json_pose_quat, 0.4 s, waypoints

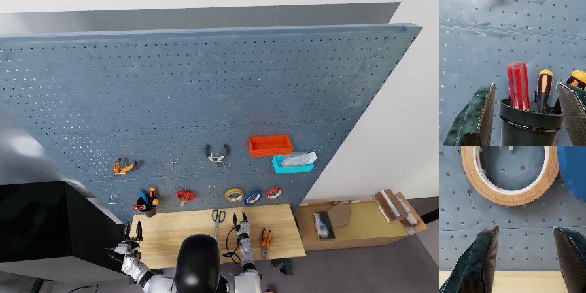R 334 -158 148, 99 12 0, 12 -99 -6, 44. L 248 333 289, 88 0 48, -3 -100 6, 45. Camera -47 -51 1145, 66 -1 -75, -2 -100 -1
{"right": {"position": [0.334, -0.158, 0.148], "rotation": [0.062, -0.706, -0.019, -0.705], "gripper": 0.044}, "left": {"position": [0.248, 0.333, 0.289], "rotation": [0.028, 0.510, 0.019, 0.860], "gripper": 0.045}}

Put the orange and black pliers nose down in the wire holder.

{"right": {"position": [0.304, -0.206, 0.115], "rotation": [0.051, -0.769, 0.020, -0.636], "gripper": 0.050}, "left": {"position": [0.248, 0.332, 0.289], "gripper": 0.046}}
